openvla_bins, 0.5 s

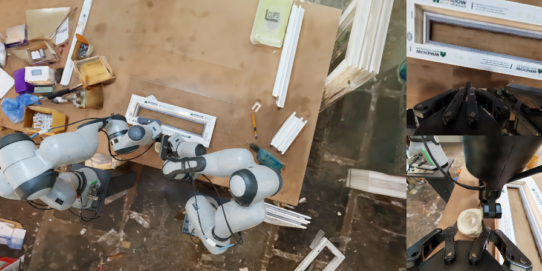R -230 70 1382, -63 -1 78, 16 -98 11, 62. L -284 23 1386, -1 9 100, 99 15 -1, 5. Camera 1436, 1 -10 -99

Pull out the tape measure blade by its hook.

128 128 128 128 128 128 64 128 128 128 128 128 128 150
